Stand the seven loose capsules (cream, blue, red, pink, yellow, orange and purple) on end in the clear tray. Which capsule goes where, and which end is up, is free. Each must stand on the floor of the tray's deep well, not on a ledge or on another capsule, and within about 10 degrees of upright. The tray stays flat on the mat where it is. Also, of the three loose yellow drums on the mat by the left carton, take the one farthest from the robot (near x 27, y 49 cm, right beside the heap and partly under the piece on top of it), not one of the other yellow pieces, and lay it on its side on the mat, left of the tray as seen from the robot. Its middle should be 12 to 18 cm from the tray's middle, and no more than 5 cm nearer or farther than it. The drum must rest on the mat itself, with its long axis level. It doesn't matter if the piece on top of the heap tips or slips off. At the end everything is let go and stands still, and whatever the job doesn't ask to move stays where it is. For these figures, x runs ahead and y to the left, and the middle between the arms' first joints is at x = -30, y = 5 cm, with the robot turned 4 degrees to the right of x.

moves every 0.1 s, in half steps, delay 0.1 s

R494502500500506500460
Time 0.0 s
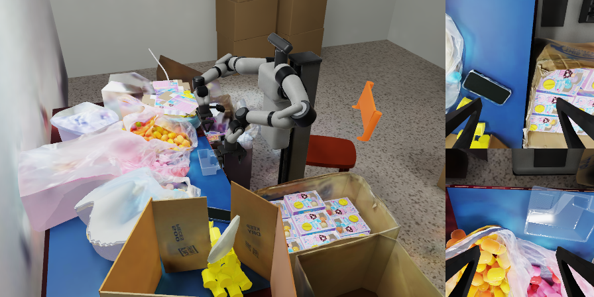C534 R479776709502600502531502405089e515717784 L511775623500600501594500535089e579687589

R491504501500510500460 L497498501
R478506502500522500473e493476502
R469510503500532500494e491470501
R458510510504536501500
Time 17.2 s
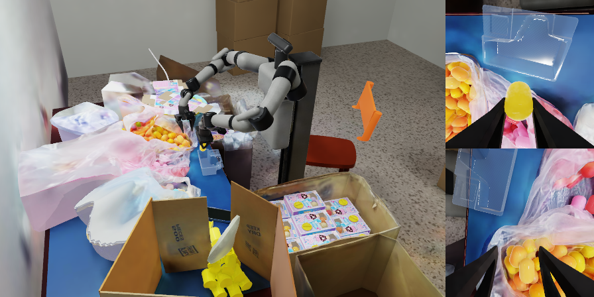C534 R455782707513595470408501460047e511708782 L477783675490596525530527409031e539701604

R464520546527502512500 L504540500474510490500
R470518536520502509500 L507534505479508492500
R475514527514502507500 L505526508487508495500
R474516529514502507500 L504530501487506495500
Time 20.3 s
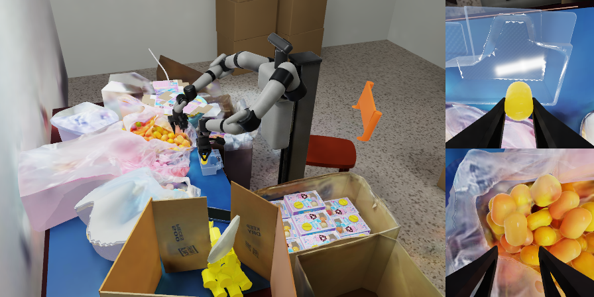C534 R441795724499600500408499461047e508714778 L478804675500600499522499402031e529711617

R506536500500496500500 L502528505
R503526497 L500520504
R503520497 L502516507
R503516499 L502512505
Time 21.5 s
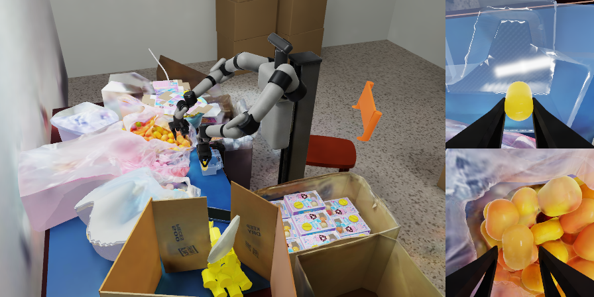C534 R442804725500600500409500458047e509719776 L478814675500600499522499402031e529716620

R503504499
R503504499 L500498504
R503504499
R503504499
R503504499
hold
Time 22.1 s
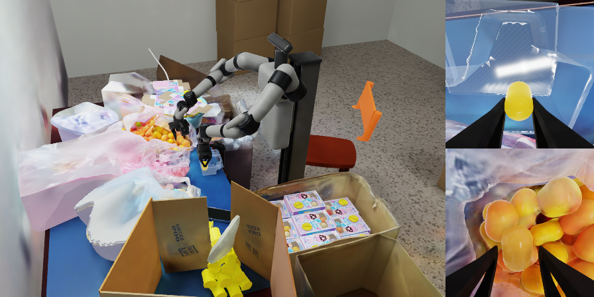C534 R442805724500600500409500458047e509719776 L478814675500600500522500402031e529716620

hold
hold
hold
R500500500500498500495 L500500500500498500514
R500500500500498500495 L500500500500498500506
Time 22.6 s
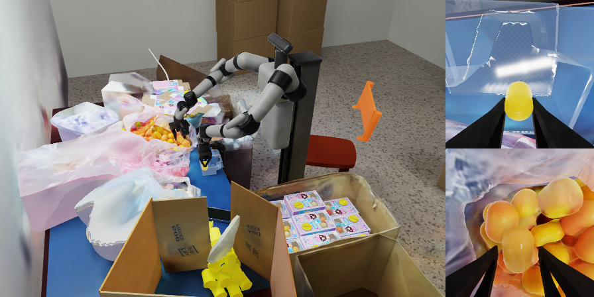C534 R442805724500600500409500458047e509720776 L478814675500600500522500402033e529716620

R500500500500500500490
R500500500500500500490
R500500500500500500490
R500500500500500500490
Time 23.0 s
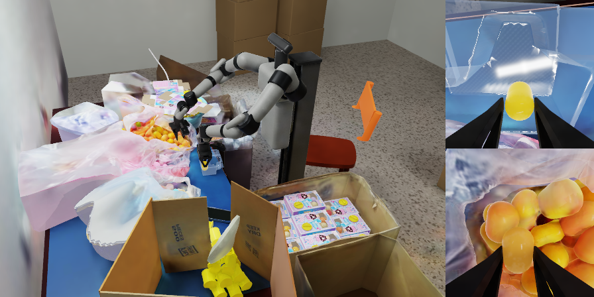C534 R442805724500600500409500458033e509720776 L478814676500600500522500402036e529716620

R500500500500500500490
R500500500500500500490
R500500500500500500495
R500500500500500500495
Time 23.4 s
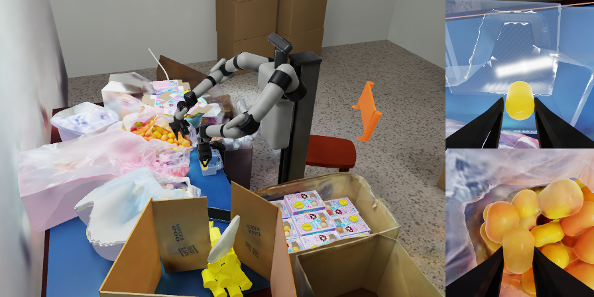C534 R442805724500600500409500458031e509720776 L478813676500600500522500402036e529716620

R500492500500500500495 L501500498
R500486500500500500505
R501470498496500499500 L499496497
R503460499491500495500 L500494496
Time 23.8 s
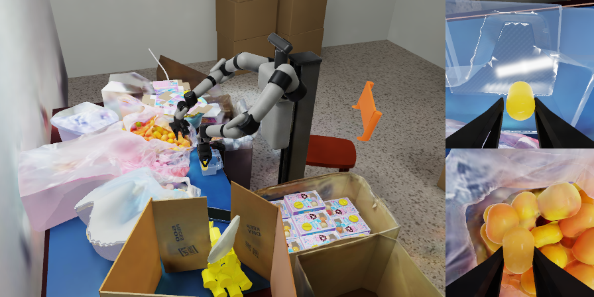C534 R443804723500600499410500457031e509719777 L478813676500600500522500402036e529716620

R502450494486500493500 L498490495
R502448488481500493500 L497490490
R514456473476500489500 L498478489
R523464466473500488500 L495466490
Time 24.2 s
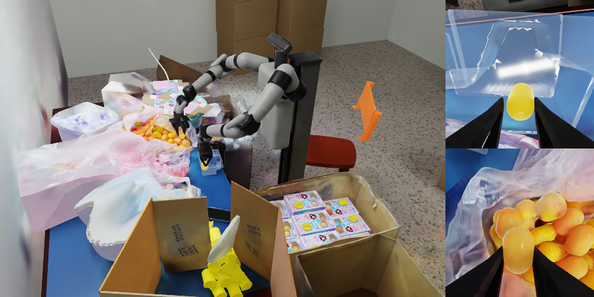C534 R444796721506599488409500458031e509714779 L479812677501600502522501402036e529715619

R531472456471500487500 L493446489
R539482452471500487500 L491432488499500502500
R542484445469500485500 L490424486509496505500
R542482445469498485500 L485424482516492508500
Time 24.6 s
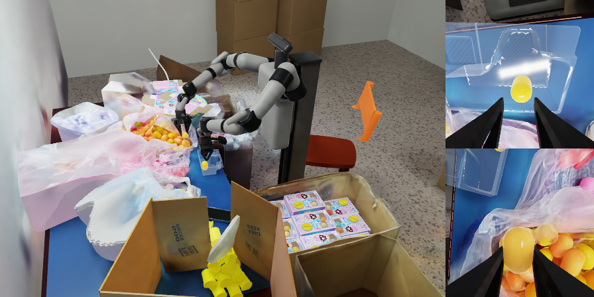C534 R451791712515593467409500458031e511712781 L480802677501600503521503402036e530710616

R537478445471500487500 L487434476522488510500
R538480444471500487500 L487440476527486512500
R540480444469500486500 L491440478529486513500
R540480444469500486500 L490442475529486513500
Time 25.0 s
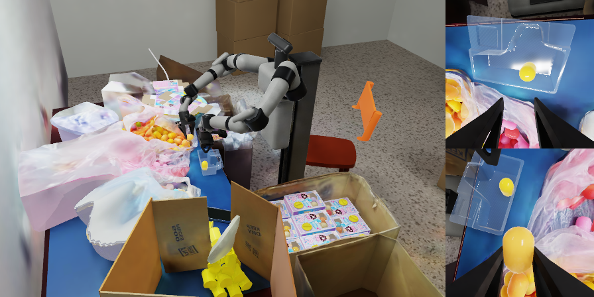C534 R459788701524583449409500458031e512714782 L479789676494598521527522406036e537703607

R540478442469500486500 L487440478531486514500
R538476444469500486500 L488438481532486512500
R523482461479498492500 L493464485517490506500
R517482466485498494500 L493468491512492507500
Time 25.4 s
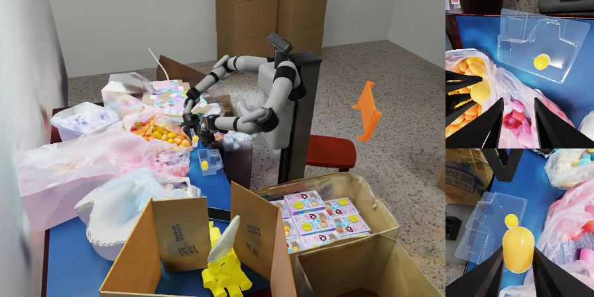C534 R467785691531569434409500458031e513717782 L478778673484590541533544416036e546699599

R518478464486500493500 L492460499518492509500
R520476463484500492500 L491458501519492507500
R515480469487500495500 L489474494511494504500
R513482475491500497500 L494484498508496503500
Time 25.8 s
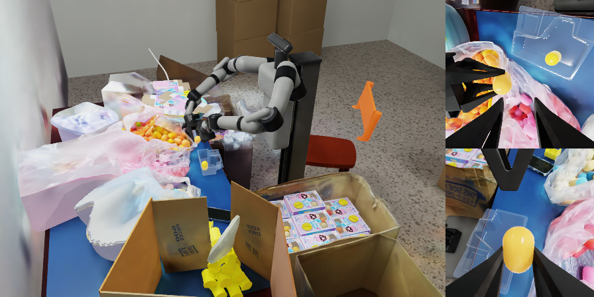C534 R470782685534562429409500458031e513719781 L477771674479584549534553423036e549698597

R511480476492500497500 L495486502505498504500
R509482480492500497500 L494488500
R508486484494500498500e504512500 L492490497503498503500
R507490488 L493492495
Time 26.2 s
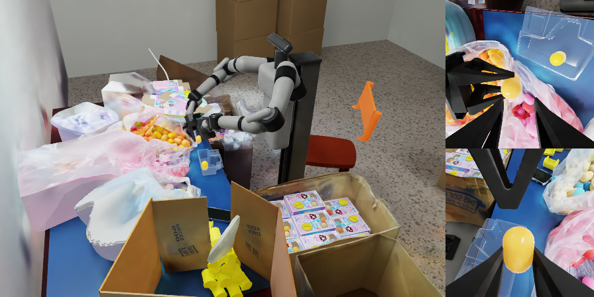C534 R471779682534558426410499457031e514720781 L477770675477583552534556425036e550697596

R506490489 L495494496
R505490491496498499500 L495496496
R506488489 L495496496
R504488489 L497496497
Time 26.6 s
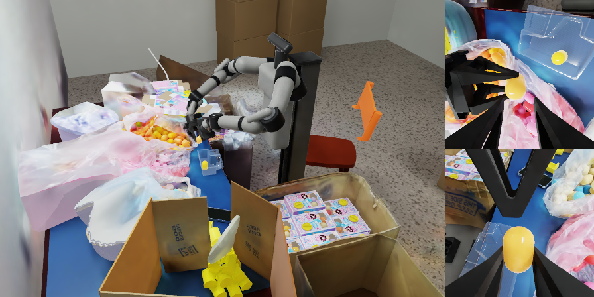C534 R472779680535557425409499458031e514722781 L476769675476582552534557425036e550697596

R503488491
R503488492
R501492496
R501492496
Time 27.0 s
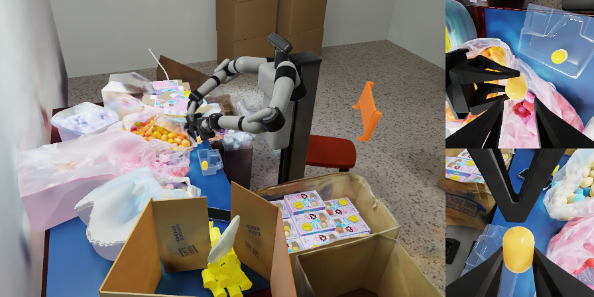C534 R473778679535556425410499457031e514722781 L476769674476582552535557426036e551697596

R501492496
R501494496
R501496498
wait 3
R501492496 L500500500500500500512
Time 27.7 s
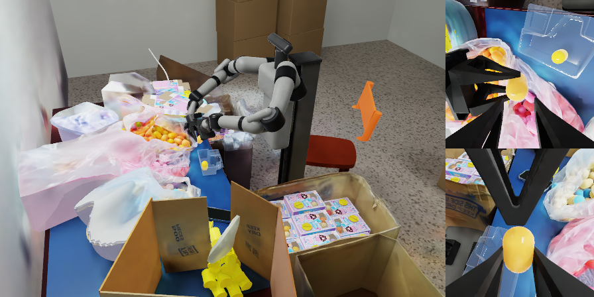C534 R473778679535556425410499457031e514722781 L476769674476582552535557426036e551697596

R505488491 L500500500500500500512
R506484489 L500500500500500500507
R505486491
R505488493
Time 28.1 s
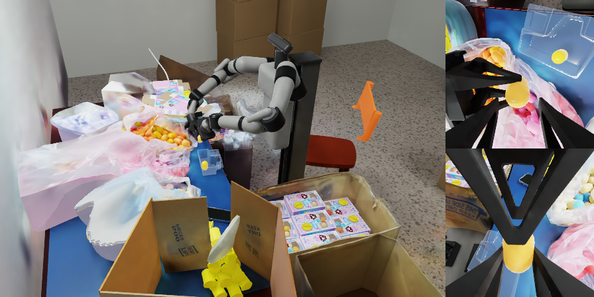C534 R474775677536555425410499457031e514721781 L476769674476582552535557426048e551697596

R504492495
R503496497
R503498499
R503498499
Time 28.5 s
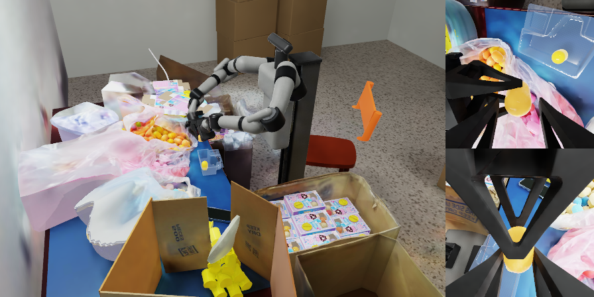C534 R475772675536555425410499457031e513721781 L476769674476582552535557426048e551697596

R504496500
R505494498
hold
hold
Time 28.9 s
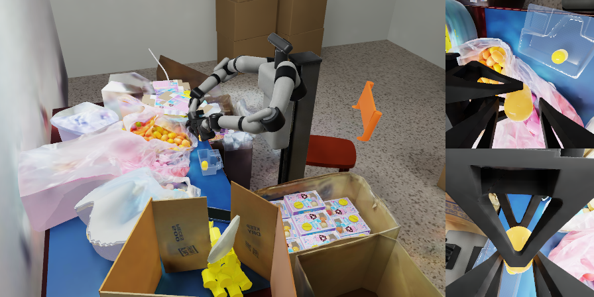C534 R476771674536555425410499456031e513720781 L476769674476582552535557426048e551697596

R499504502
R501504503
hold
hold
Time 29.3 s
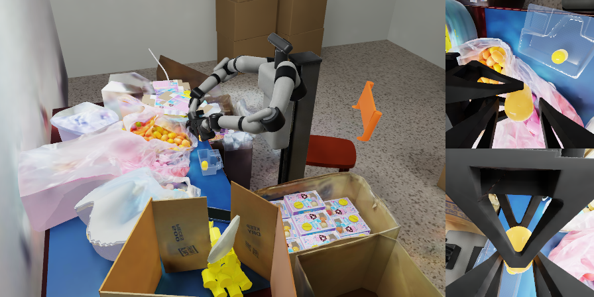C534 R476771674536555425410499457031e513720781 L476769674476582552535557426048e551697596

hold
hold
L500500500500500500495
L500500500500500500495
L500500500500500500490
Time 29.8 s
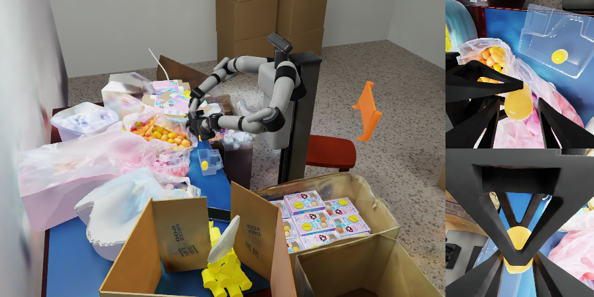C534 R476771674535555425410499457031e513720781 L476769674476582552535557426044e551697596

L500500500500500500490
L500500500500500500490
L500500500500500500490
L500500500500500500490
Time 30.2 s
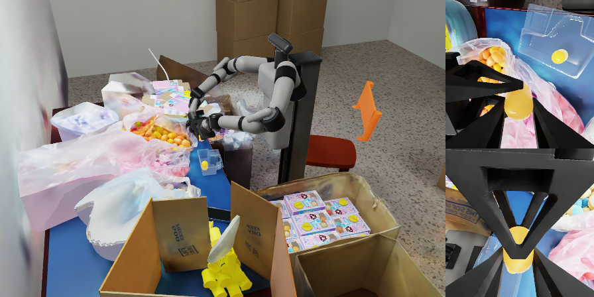C534 R476771674535555425410499457031e513720781 L476769674476582552535557426031e551697596

L500500500500500500490
L500500500500500500495
L500500500500500500495
L500500500500500500495
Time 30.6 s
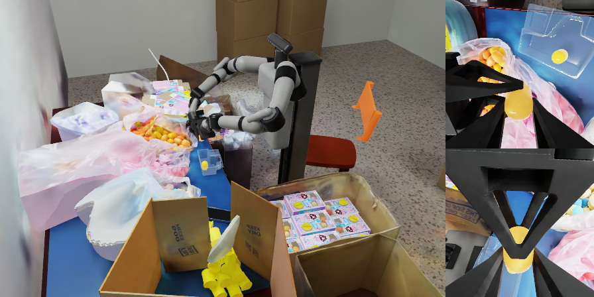C534 R476771674535555425410499457031e513720781 L476769674476582552535557426031e551697596

L500500500500500500505
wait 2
R494492511500500500515
R489486519500500500515
R470486523507500505510
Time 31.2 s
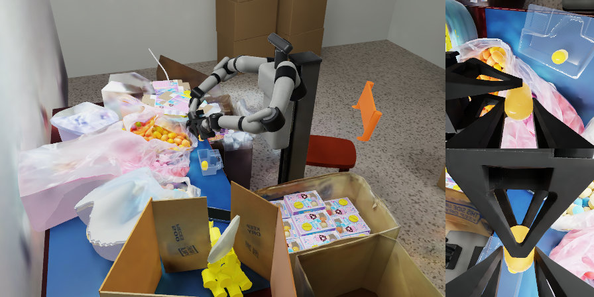C534 R476771675536555425410500457040e513719781 L476769675476582552535557426031e551697596

R456486522512500509500
R438500505522502515500 L501506503497498497500
R429516489529504519500 L501510503495494496500
R433516467527502520500 L507522509489488490500
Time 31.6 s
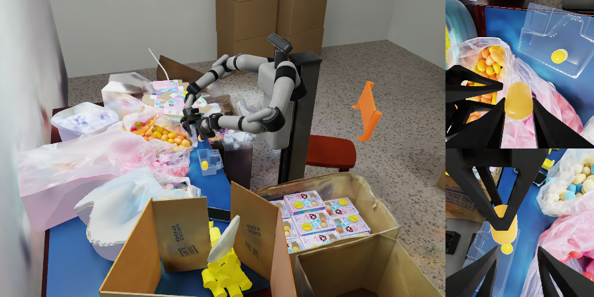C534 R467771679530567432409498458045e510717779 L475769674475582551536557426031e550697596

R435516463527502519500 L517532519485482484500
R430516466529502519500 L522540527483480481500
R430512464528500521500 L519536528483480483500
R432512464528502521500 L520538527481478482500
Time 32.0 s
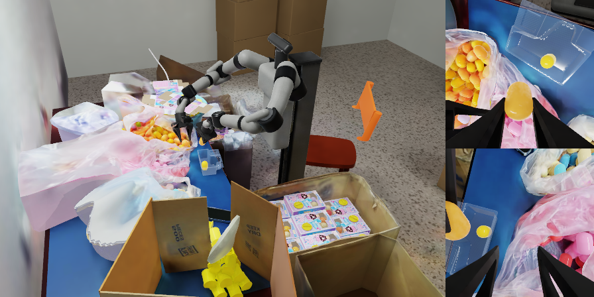C534 R454776673519583448409495459045e503721768 L477776675477590538553544427031e548699598

R432514464528502521500 L521540529480478480500
R432516464529502519500 L521538531482480480500
R434514465529502519500 L521538531482480480500
R435514463527502519500 L523542525482478480500
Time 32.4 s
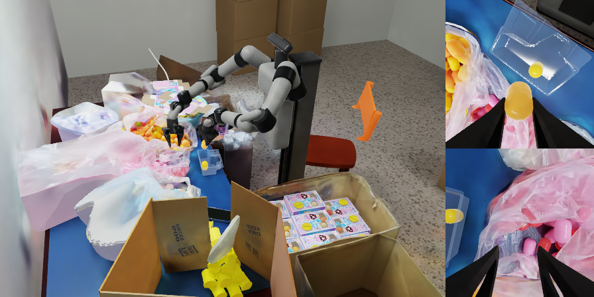C534 R440781668505594467409490459045e495721754 L479783679484596521570526433031e542702603

R439514463524500517500 L523540525483480481500
R457508471516500510500 L517528523490488488500
R468508476512500507500 L513526517491492490500
R466512481512502507500 L511528510491492490500
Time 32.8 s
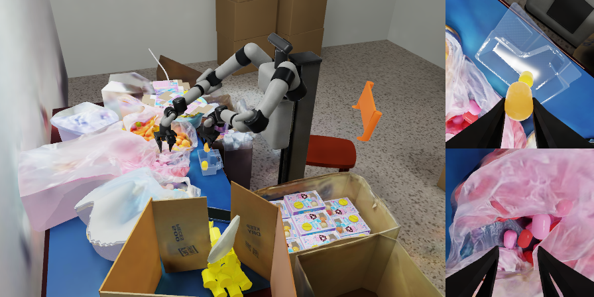C534 R429784663495598481410487459045e491719739 L482789682491599509580512441031e536707609

R471514481511500506500 L511528510493492491500
R480510480509498505500 L512524513495494492500
R482506485507498505500 L511520510496496494500
R487504489506500502500 L510516508498498495500
